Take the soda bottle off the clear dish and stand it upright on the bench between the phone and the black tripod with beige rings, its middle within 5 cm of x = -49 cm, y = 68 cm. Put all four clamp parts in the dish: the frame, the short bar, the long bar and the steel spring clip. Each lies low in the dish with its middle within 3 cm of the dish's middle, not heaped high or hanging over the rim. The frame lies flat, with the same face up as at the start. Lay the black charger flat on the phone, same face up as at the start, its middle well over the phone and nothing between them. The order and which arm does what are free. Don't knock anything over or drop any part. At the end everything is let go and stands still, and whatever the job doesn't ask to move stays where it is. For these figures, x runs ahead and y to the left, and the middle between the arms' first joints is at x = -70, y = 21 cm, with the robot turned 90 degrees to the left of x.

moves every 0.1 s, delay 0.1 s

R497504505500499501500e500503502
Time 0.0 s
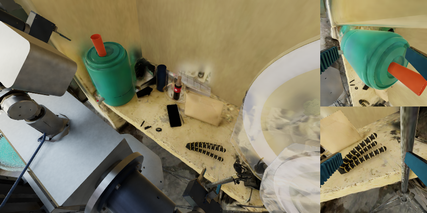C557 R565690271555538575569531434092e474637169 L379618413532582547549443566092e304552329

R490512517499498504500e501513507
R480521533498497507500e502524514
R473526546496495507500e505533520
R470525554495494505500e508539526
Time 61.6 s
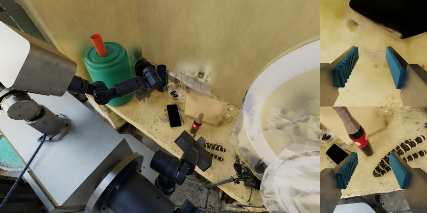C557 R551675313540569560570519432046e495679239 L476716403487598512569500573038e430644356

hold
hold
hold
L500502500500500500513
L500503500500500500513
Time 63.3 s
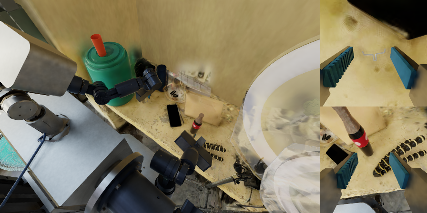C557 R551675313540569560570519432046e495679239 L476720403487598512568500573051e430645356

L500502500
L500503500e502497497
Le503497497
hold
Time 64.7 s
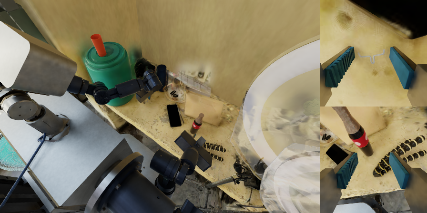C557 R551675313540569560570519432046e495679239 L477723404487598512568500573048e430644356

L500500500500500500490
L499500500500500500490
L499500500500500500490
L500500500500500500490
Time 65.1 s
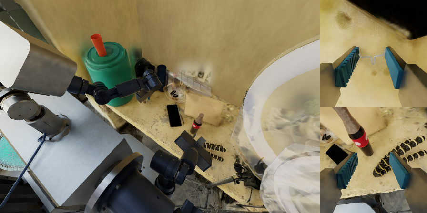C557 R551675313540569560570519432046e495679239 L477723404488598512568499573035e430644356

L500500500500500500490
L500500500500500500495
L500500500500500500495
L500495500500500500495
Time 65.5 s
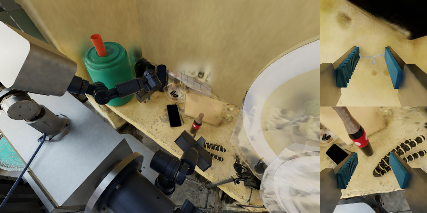C557 R551675313540569560570519432046e495679239 L477723404488598512568500573035e430644356

L500490500500500500505
L500488500
L500488500
L500488500
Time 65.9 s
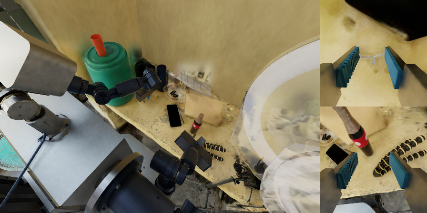C557 R551675313540569560570519432046e495679239 L476720404487598512568500573035e431644356

L501488500
L501488500
L500488500
L500493500
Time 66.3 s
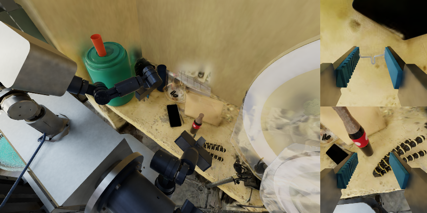C557 R551675313540569560570519432046e495679239 L476715403487598511568501573035e431643355

hold
hold
hold
L505500502502503500500e500499500
L517500509508510499500e500499498
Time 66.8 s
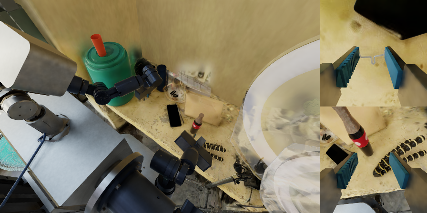C557 R551675313540569560570519432046e495679239 L476714403487598512569501573035e431643355

L533498516514519497500e499500496
L547496518519528496500e499501496
L557494515522533497500e499501495
L561492510523535498500e499499496
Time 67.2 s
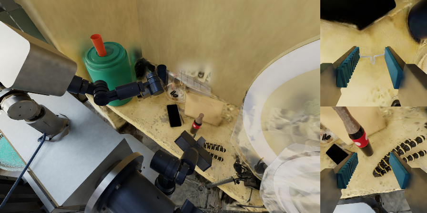C557 R551675313540569560570519432046e495679239 L492713410498593536588484545035e431643353

L560490504522534498500e499500496
L552491497520531499500e498501497
L540493494516525500500e499501498
L523497496509514501500e500499499
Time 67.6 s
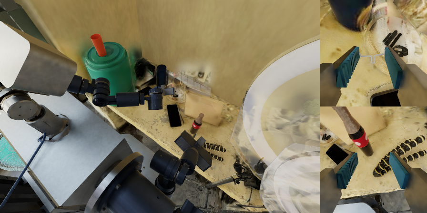C557 R551675313540569560570519432046e495679239 L515710411523578558597477493035e430643352

L509499498503505500500e501497500
L503498499
hold
hold
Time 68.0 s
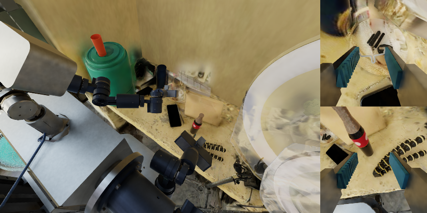C557 R551675313540569560570519432046e495679239 L520708411529574560596477483035e430643352

hold
L503501503501503500500e499501502
L510503511505509499500e494510505
L517504518510517498500e487520508
L521504520515524498500e480529509
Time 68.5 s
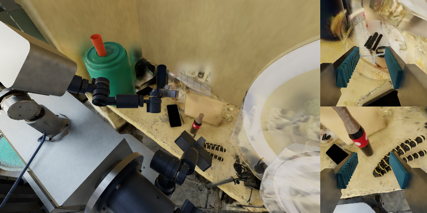C557 R551675313540569560570519432046e495679239 L523709414535571561593478472035e428646353

L520505516519527499500e475532509
L516504508520527500500e472532508
L511503500519526500500e472529507
L507502495516521500500e476524504
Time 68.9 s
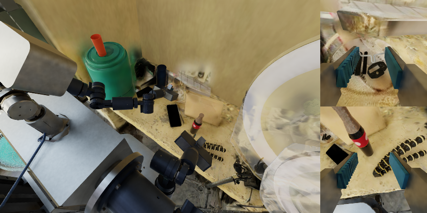C557 R551675313540569560570519432046e495679239 L531710419560554559574491433035e419658356

L502502495510512501500e485514502
L501501497504505500500e494505501
hold
hold
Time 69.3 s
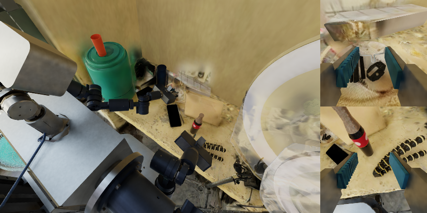C557 R551675313540569560570519432046e495679239 L532710418569547555562501421035e413664358

hold
hold
L502504502
L504507504
L506508504
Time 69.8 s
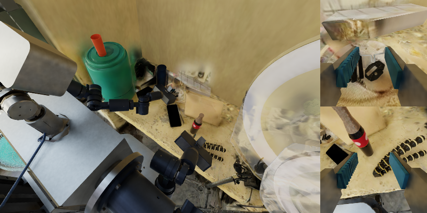C557 R551675313540569560570519432046e495679239 L533712418569547555562500422035e413664358

L506508504
L504508503
L503507502
L502505501
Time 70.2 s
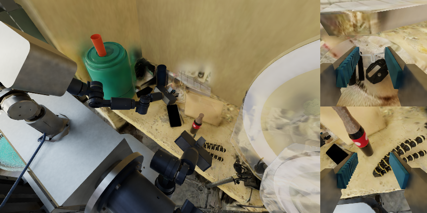C557 R551675313540569560570519432046e495679239 L534716420569547555562500422035e416660360

L501501500501500501514
L500500500500500500507
hold
hold
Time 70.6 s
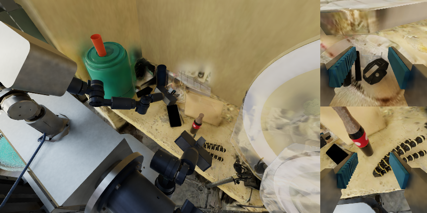C557 R551675313540569560570519432046e495679239 L535717419569547555562500422043e417659361

hold
hold
hold
L498495498
L496490496
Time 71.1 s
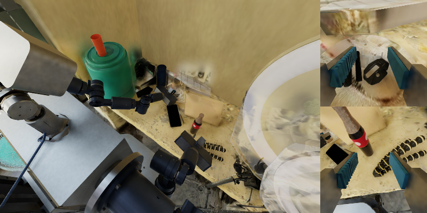C557 R551675313540569560570519432046e495679239 L535715420569547555562501421042e416660360

L494491495499499500540
L494491496499499500540
L494490496499500500532
L494490496499500500511
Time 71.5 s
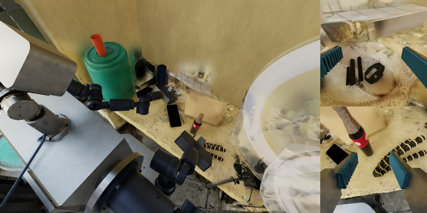C557 R551675313540569560570519432046e495679239 L533710418570547555561501421085e414663358

L496496498
Le498500504
hold
hold
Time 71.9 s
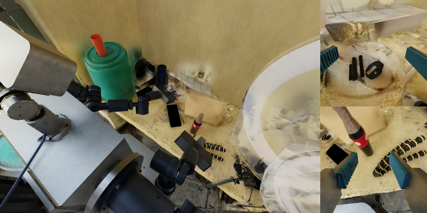C557 R551675313540569560570519432046e495679239 L532709417569547554562500421092e411665357

hold
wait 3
L500498500501499501500e501499499
L497493501502498503500e504498496
L494488501504497507500e506496492
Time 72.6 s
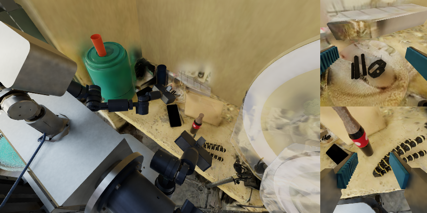C557 R551675313540569560570519432046e495679239 L531709417568548556563502422092e412665357

L490485500504495510500e510493489
L486482498504495513500e512492486
L481482494503495515500e512491484
L477483489501495516500e512490483
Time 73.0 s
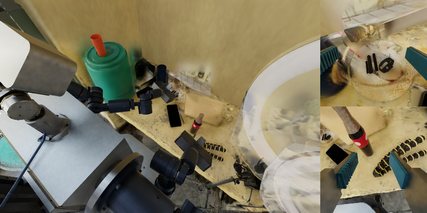C557 R551675313540569560570519432046e495679239 L526702417555555563565519427092e416662352

L474484485499497517500e512489483
L473486482498498518500e511488484
L474489480496499516500e511488486
L477491481496501514500e508490488
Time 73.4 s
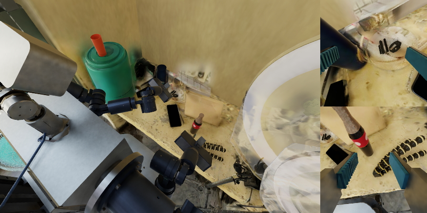C557 R551675313540569560570519432046e495679239 L515695411537567564561534429092e421657346

L483493484496501510500e506492491
L490496489497500506500e504495495
L496498495e502498498
hold
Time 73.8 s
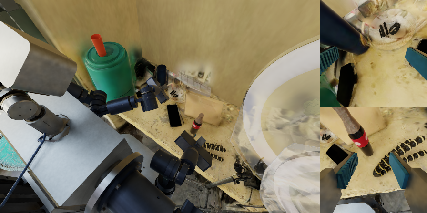C557 R551675313540569560570519432046e495679239 L508693405528575560556538427092e423655342

hold
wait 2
L498502503e500500501
L492506512499498503500e502498504
L483511523496496507500e506493509
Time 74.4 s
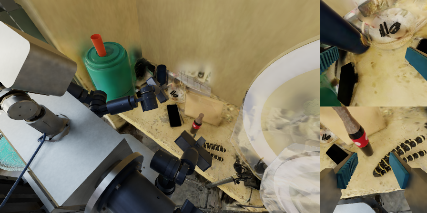C557 R551675313540569560570519432046e495679239 L508694406527575560556538427092e424654343

L476514531494496509500e508490512
L469517534492495510500e509489515
L464519533489494511500e510486518
L462520529487494511500e512483520
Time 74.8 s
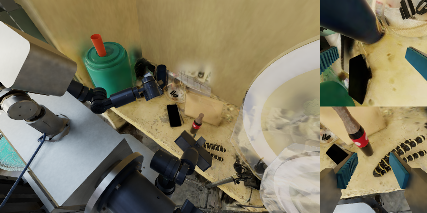C557 R551675313540569560570519432046e495679239 L496701418512584553555538426092e427650348

L463519523485495509500e511482520
L466517515483497507500e510481521
L471514508482498505500e509480522
L477511501482499503500e508479521
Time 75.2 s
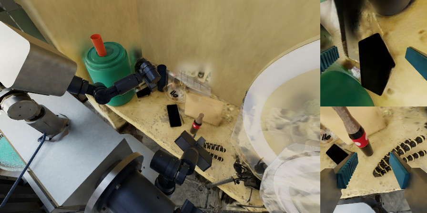C557 R551675313540569560570519432046e495679239 L481709426498595531554527421092e431642357

L484508495483500500500e507480519
L490505491484501499500e505482516
L494502490487501498500e504484515
L497499493490501498500e502489510
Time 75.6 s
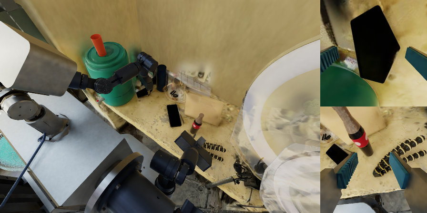C557 R551675313540569560570519432046e495679239 L474713423498600507553507416092e434634364

L499500495494500499500e501493507
Le501497502
hold
hold
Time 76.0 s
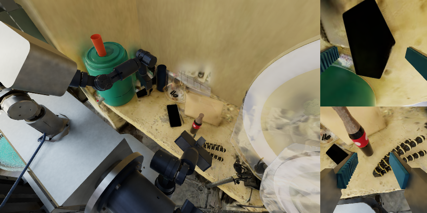C557 R551675313540569560570519432046e495679239 L474713421499600499553500416092e434632367

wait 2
L500509500500501499500e498506500
L498527500500503499500e493515503
L496531499500503500500e492516504
L497516500e495508503
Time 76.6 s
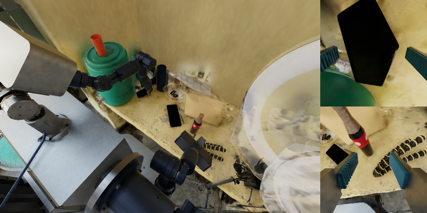C557 R551675313540569560570519432046e495679239 L474718422500600500551500414092e433634367

L499503500
hold
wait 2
L500500500500500500495
L500500500500500500495
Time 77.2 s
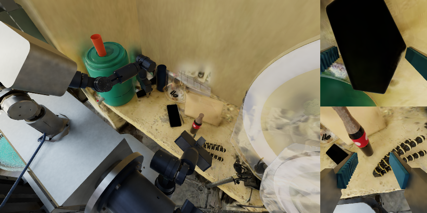C557 R551675313540569560570519432046e495679239 L473721421500600500550500414090e432636368

L500500500500500500490
L500500500500500500490
L500500500500500500490
L500500500500500500490
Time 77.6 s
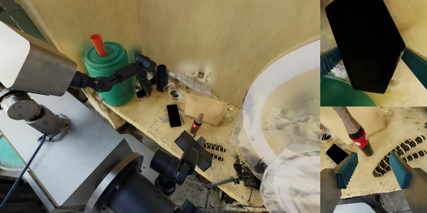C557 R551675313540569560570519432046e495679239 L473721421500600500550500414079e432636368

L500500500500500500490
L500500500500500500495
L500500500500500500495
L500500500500500500495
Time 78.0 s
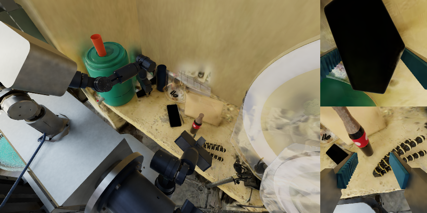C557 R551675313540569560570519432046e495679239 L473721421500600500550500414078e432636368

L500500500500500500505
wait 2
L502491500e503495499
L503474499e508486495
L503471497e508485493
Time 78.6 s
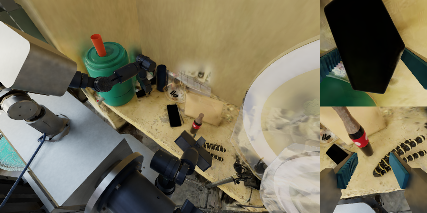C557 R551675313540569560570519432046e495679239 L473719421499600499550500414078e433636367

L502485497e504492496
L501497499
hold
hold
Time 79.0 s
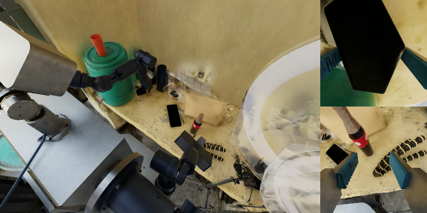C557 R551675313540569560570519432046e495679239 L474713421500600499550500414078e435632366

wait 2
Le500498501
L500501498500498502500e501495502
L500502496500496505500e502490504
L501501495501494506500e503485506
L504499493502494507500e504481505
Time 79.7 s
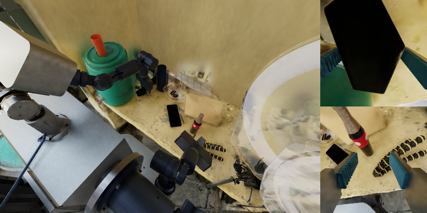C557 R551675313540569560570519432046e495679239 L474714419495600499554502416078e435629367

L507497490503494507500e504478506
L510493489505495505500e505477503
L514492486506497504500e505476502
L518490483506498503500e503474505
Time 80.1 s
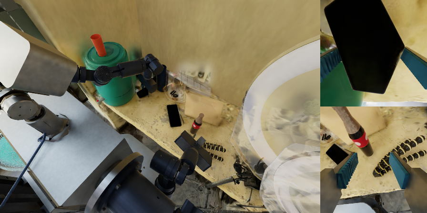C557 R551675313540569560570519432046e495679239 L476712414485599504561512422078e437620369

L521487483507499500500e502474505
L522486483507500499500e502477503
L521486483505501498500e502479502
L521487482504501497500e500482503
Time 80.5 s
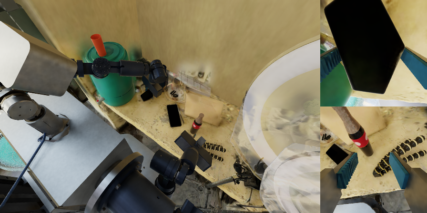C557 R551675313540569560570519432046e495679239 L485708407484598512563520425078e438611370

L517489486504501497500e500485502
L510493492502502498500e500491500
L504497497e500495500
L501499499
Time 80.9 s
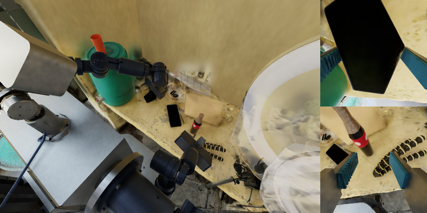C557 R551675313540569560570519432046e495679239 L490704402487598517562521425078e438606371

hold
hold
hold
L506501500501501498500e500500500
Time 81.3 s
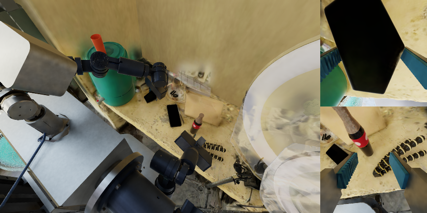C557 R551675313540569560570519432046e495679239 L491704401488598517562521424078e438605371

L517505499504504495500e499500502
L532509494507508490500e499500503
L546510482507512485500e498500504
L554508465504515482500e498500505
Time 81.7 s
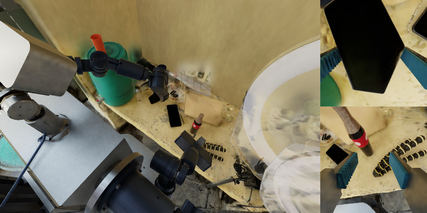C557 R551675313540569560570519432046e495679239 L501706399501597524558520421078e437605372

L555505449500517481500e498501505
L548502438496517482500e498501505
L535498441495514485500e498500504
L519497460496509491500e499499503
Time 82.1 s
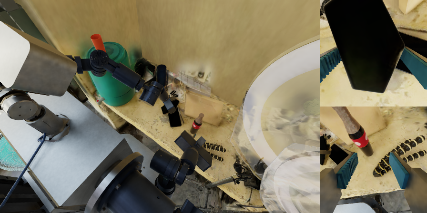C557 R551675313540569560570519432046e495679239 L523708378532593520543505410078e437605374

L506499484498504497500e500500501
L501500497
hold
hold
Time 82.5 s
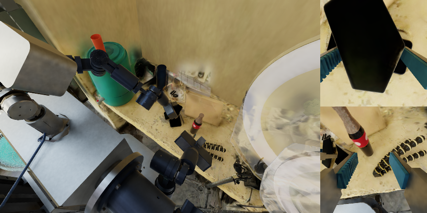C557 R551675313540569560570519432046e495679239 L525708370537592515537500407078e437607374

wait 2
L504505500e501508498
L509520502e502526494
L507534504e501537491
L501531503e500530492
L499515500e499513497
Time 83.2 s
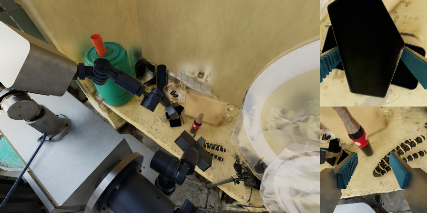C557 R551675313540569560570519432046e495679239 L528716373538591516538500408077e437615372

L500503499
hold
hold
hold
L500500500500500500515
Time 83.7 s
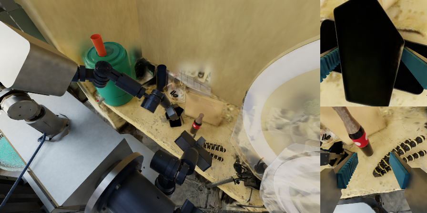C557 R551675313540569560570519432046e495679239 L528718373538591515538500407077e437618372

L500500500500500500515
L500500500500500500505
hold
hold
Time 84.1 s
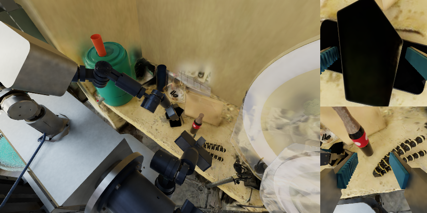C557 R551675313540569560570519432046e495679239 L528718373538591515538500407092e437617372

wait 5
L498493499e499495505
L494477498e496485516
L493463499e494478523
L496466501e494482518
L499484502e497492507
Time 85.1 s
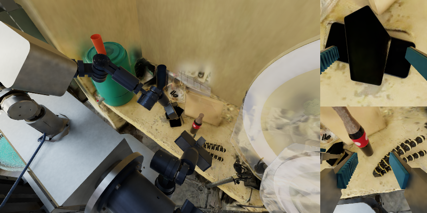C557 R551675313540569560570519432046e495679239 L526708371538592515537499407092e435612377

L499497502
hold
hold
hold
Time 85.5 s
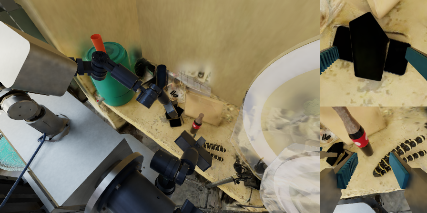C557 R551675313540569560570519432046e495679239 L526706371538591515537499407092e435611379

hold
hold
hold
hold
